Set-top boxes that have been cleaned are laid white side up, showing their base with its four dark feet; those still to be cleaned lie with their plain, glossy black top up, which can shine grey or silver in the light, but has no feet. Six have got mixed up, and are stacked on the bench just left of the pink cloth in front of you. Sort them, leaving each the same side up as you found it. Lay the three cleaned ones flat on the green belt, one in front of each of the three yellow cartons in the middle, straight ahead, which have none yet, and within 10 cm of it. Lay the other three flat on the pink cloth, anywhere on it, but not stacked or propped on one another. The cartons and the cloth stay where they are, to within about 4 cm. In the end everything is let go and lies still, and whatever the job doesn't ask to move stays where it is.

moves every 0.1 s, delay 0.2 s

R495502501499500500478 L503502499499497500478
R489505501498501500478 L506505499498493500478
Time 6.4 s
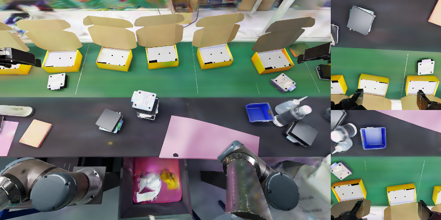C567 R612585328500587549400499501088 L391587326500588547400500499088

R484507502497501500478 L509507498497490500478
R481509503496501500490 L511508497497488500490
R481509503496501500492 L511508497497488500489
R480510503496501500478 L511508497497487500479
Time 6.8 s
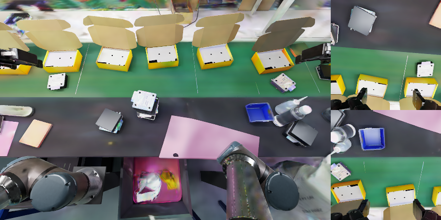C567 R610585329500588548400499501070 L392588325498589546400500495071

R479510503496501500478 L511508497497487499479
R479510503496501500478 L511508497497486499479
R478510503496501500490 L512508497497486499490
R479510503497501500491 L512508497497487499490
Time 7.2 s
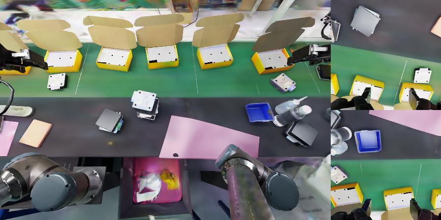C567 R605588329500589545400499502060 L395591325493590543401500484060

R479510503497501500478 L512508498496487499478
R479510503497501500478 L512508498496487499478
R479510503496501500478 L512509498496486499478
R479510503496501500490 L513509498496486499490
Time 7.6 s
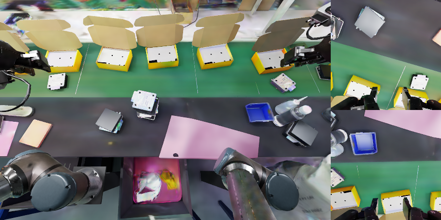C567 R600590330500591542400499503044 L398593324490591539404501473044

R480510503496501500492 L512509498497487499489
R479510503496501500478 L512509498497487499478
R479510503496501500478 L512509498497487499478
R478510503496501500478 L513509498496487499478
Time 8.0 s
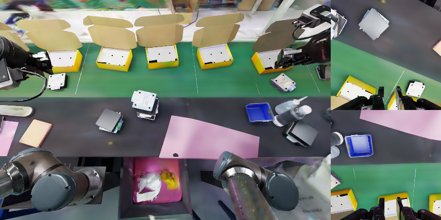C567 R595592330501592539400499503022 L401595323486593535407501462022

R478509503496501500490 L513509497496486499490
R479508503497501500492 L512509498496487499489
R479508504497501500500 L512509497497487498500
R479508504497501500500 L513509497497487498500
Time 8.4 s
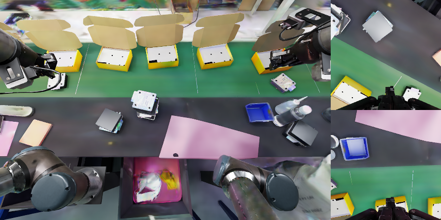C567 R590595331501593536400499504000 L403597323484594531412500452000

R479509504496501500500 L513509497497486498500
R479509504496501500500 L513509497497486498500
R480508503496501500500 L513509498497487498500
R479508503496501500500 L513509498497487498500
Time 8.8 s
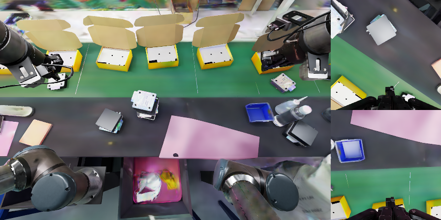C567 R585597331501594533400499505000 L406599322482595526418500443000

R479508503497501500500 L513509498497487498500
R478509503496501500500 L513509498497486498500
R478509503496501500500 L513509498497486497500
R479509504497501500500 L513509498497487497500
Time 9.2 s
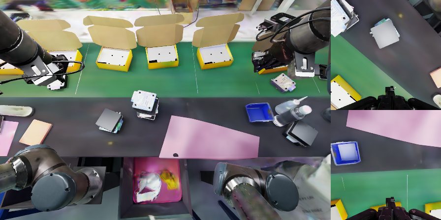C567 R580600332501595530400499506000 L409601321481596522425500434000

R479509504497501500500 L513509497497487497500
R479509504497501500500 L513509497497487497500
R478509504497501500500 L513509497498486497500
R478509504496501500500 L513509497498486497500
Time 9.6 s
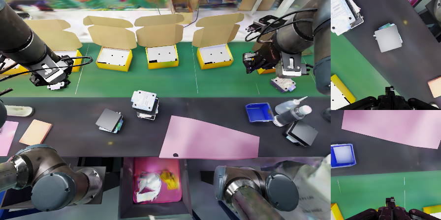C567 R574602333501596527400499507000 L412604320481597518433500426000

R479508503496501500500 L513509498498487498500
R479508503496501500500 L513509498498487497500
R479508503496501500500 L513509498498487497500
R478509503496501500500 L513509498498486497500
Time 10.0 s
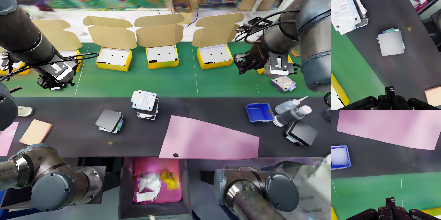C567 R569604333501597524400500508000 L415606320482597514442501419000

R478509503496501500500 L514509498498486497500
R479509503497501500500 L513509498498487497500
R479509503497501500500 L514509498498487497500
R479509503497501500500 L514509498498487497500
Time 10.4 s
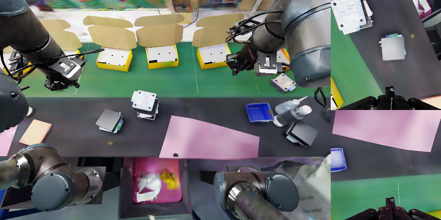C567 R564607334502598520400500508000 L418608319483598510452500412000

R478509504496502500500 L514509498498486496500
R478509504496502501500 L514510498498486496500
R479509504496501501500 L513509498499487497500
R479509503496501501500 L513510497499487497500
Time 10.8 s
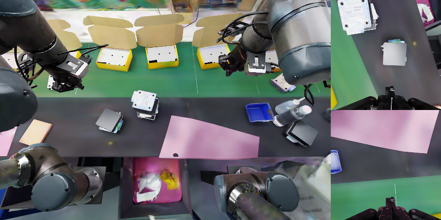C567 R559609335502598518400500509000 L421610318485599507462500408000

R478509503496501500500 L513510497499487497500
R478509503496501500500 L513510497499486496500
R477509503496501500500 L513510498499486496500
R479508503497501500500 L513510498499487496500
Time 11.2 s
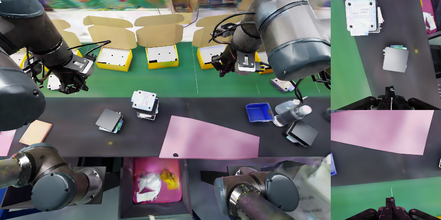C567 R554611335501599514401500511000 L424612318487599504472500404000

R479509503497501500500 L513510498499487496500
R478509503497501500500 L513510498499487497500
R478509503496501501500 L513510498499486497500
R478509504496501501500 L514510498499486497500
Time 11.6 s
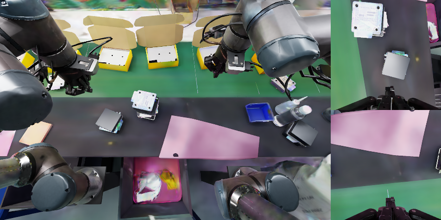C567 R549613336501599511401500511000 L427614317490599502483501401000

R479509503496501501500 L513510498499487497500
R478509503496501501500 L513510498500487496500
R478509503496501500500 L513510497500487496500
R478509503496501500500 L513510497500486496500
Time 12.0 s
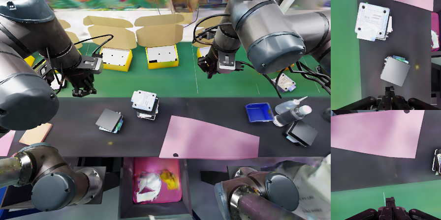C567 R543616336501600508401500512000 L431617317492600501495500400000

R477509504496501500500 L514510497500486496500
R478509503496501500500 L513509498500487496500
R478509503496501501500 L513509498500487496500
R478509503496501501500 L513509498500487496500
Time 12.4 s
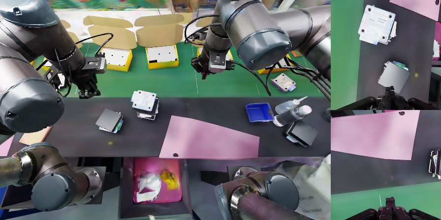C567 R538618337501600505401500513000 L434619316496600500506500400000

R478509503496501501500 L513510498501486496500
R477510504497501501500 L513510497501486496500
R479509504497501500500 L513509498501487497500
R478509503497501500500 L513509497501487497500
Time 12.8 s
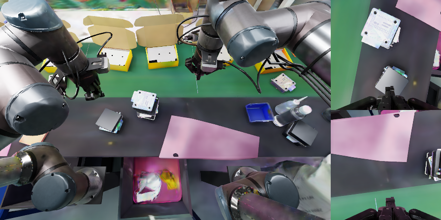C567 R533620338500600501401500514000 L437621316499600500517500401000

R478509503496501500500 L513508497501487496500
R478509503496501501500 L513508497501486496500
R477510503496501501500 L513508497501486496500
R478509503496501501500 L513508498501487496500
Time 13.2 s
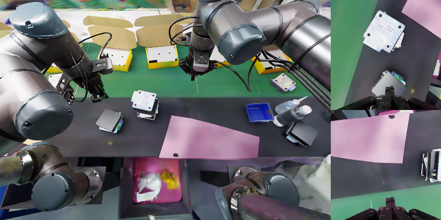C567 R528622338500600498401500515000 L440624315501600501528500404000

R478509503496501501500 L513508498502487496500
R478509503496501501500 L513508498502487496500
R478510504496501500500 L513508498502487496500
R477510504496501500500 L513509497502486496500
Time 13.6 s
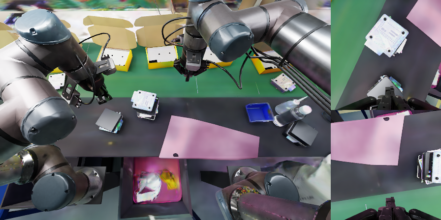C567 R523625339499600495401500516000 L443626314504600502539500408000

R478509503497501500500 L512508497502487497500
R478509503497501501500 L512508497502487497500
R478509503497501501500 L512508498502487497500
R478510503496501501500 L513508498502486497500
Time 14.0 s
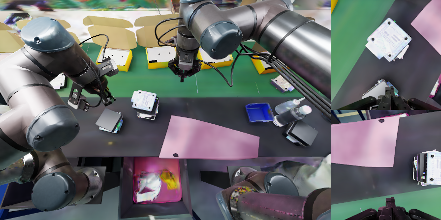C567 R517627339499600492401500516000 L446628314507600504549500413000

R477510503496501501500 L513508498502486497500
R478509503496501501500 L513508498503487497500
R478509503496501501500 L512508498503487497500
R478509503496501501500 L512508498503487497500
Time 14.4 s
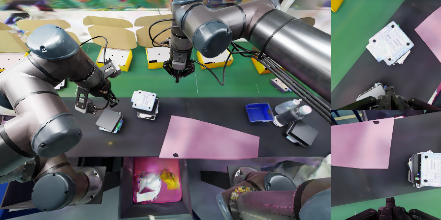C567 R512629340498599489401500517000 L449630313509599506558500419000

R478510503496501500500 L513508498503486496500
R477510503496501500500 L513509498503486496500
R478510503496501500500 L512508498503487497500
R478510503496501501500 L512508498503487497500
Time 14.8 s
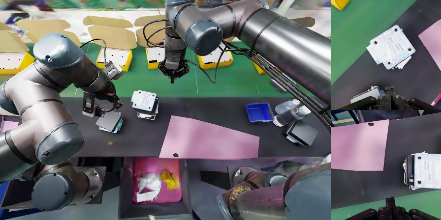C567 R507632341497599486402500518000 L452632313510599510567500426000

R478509503496501501500 L512508498503487497500
R478510503496501501500 L513508498503486497500
R477510504496501501500 L513508498503486497500
R478509503497501501500 L512508498503487497500
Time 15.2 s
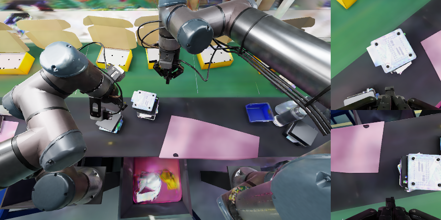C567 R502634341497598482402500519000 L455635312511599513575500434000

R478509503497501501500 L512508498503487498500
R478509503497501501500 L512508498503487498500
R478510503496501501500 L513508498504486498500
R478510503496501501500 L513508498504486498500
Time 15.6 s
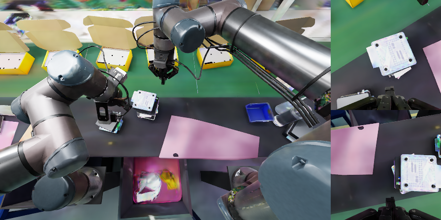C567 R497636342496598480402500520000 L458637312511598517582500443000

R478510503496501500500 L512508498504487498500
R483507503497501500500 L509506499503490498500
R484507503 L509505499502491498500
R486506502498501500500 L508505499502492498500
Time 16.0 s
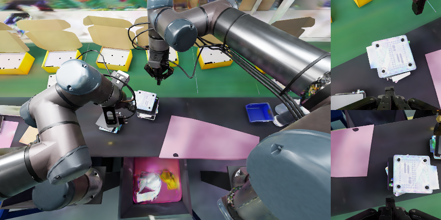C567 R492638342495597477402500521000 L461639311511597521588501452000

R486506502498501501500 L508505499502491499500
R486506502 L508505499502492499500
R486506502498501501500 L508506499502492499500
R487506502 L507506499502493499500
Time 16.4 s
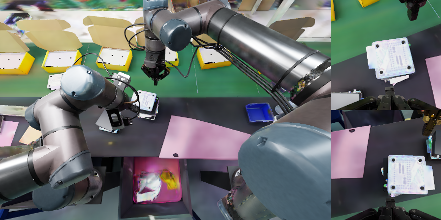C567 R488640343495597475402500521000 L463640311511597523591500459000

R488505502498501500500 L506506499502493499500
R489505502 L506505499502494500500
R491504501498500500500 L505505499502494500500
R492504501 L504504499501495500500
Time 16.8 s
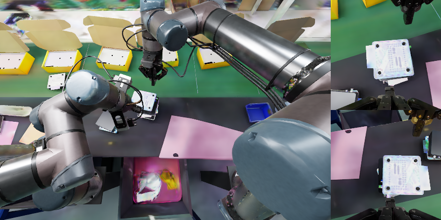C567 R485641343494596474402500522000 L465641311510596526594500465000

R493503501 L504504499501496500500
R493503501498500500500 L504503499501496500500
R494503501 L504503500501496500500
R494503501 L503503500501497500500
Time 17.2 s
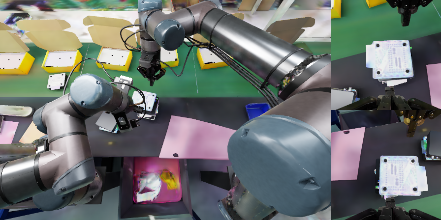C567 R483642343494596472402500522000 L466642311509596527595500469000

R494503501 L503503500501497500500
R495502501 L503503500
R495502501499501501500 L502503500501497500500
R495502501 L502502500
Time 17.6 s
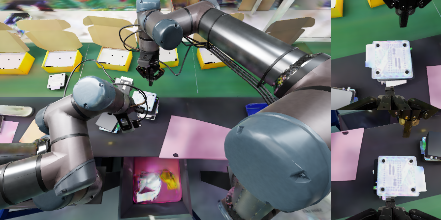C567 R482643344494596471402501522000 L466642311508596528596500472000

R495502501 L502502500
R496502501 L502502500500498500500
R496502501 L502502500500498500500
R496502501 L503502500500497500500
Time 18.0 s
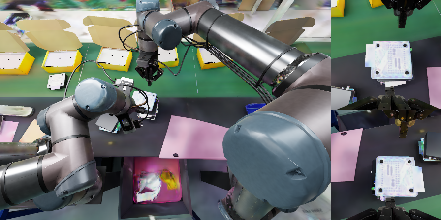C567 R481643344493595471403500523000 L467643310508595529596500474000

R495502501 L503502500
R495502502 L503502500501497500500
R495502502 L502502500
R496502501 L502501500
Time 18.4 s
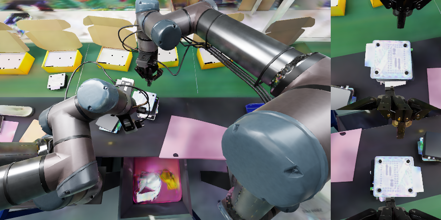C567 R480643344493595470403500523000 L467643310507595529597500476000

R497501501
hold
hold
hold
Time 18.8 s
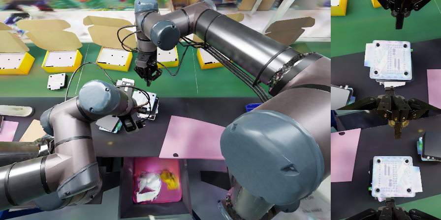C567 R479644344493595470403500523000 L468644310507595530597500477000

hold
R500506502499500500500 L500506501
R500512502 L500512503
R500517503 L500517505
R501521504 L499520506
R502523504499501500500 L499522506500501500500
